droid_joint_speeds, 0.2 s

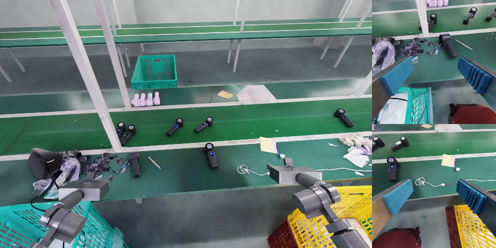R joints 113 -86 73 77 -8 -54 -159, 511 -399 233, 74 -5 -67, -4 -100 3, 74. L joints -79 -88 105 -102 19 44 -23, 474 386 193, 76 2 -65, 1 -100 -2, 74. Torso joints 333. Base. Head 0 43. Camera 59 0 899, 74 1 -67, 1 -100 -1

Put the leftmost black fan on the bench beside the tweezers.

[0.00, 0.00, 0.00, 0.00, 0.00, 0.00, 0.00, 0.00, 0.00, 0.00, 0.00, 0.00, 0.00, 0.00, 0.00, 0.00, 0.000, 0.050, 0.011, -0.06, 0.00, 0.00]
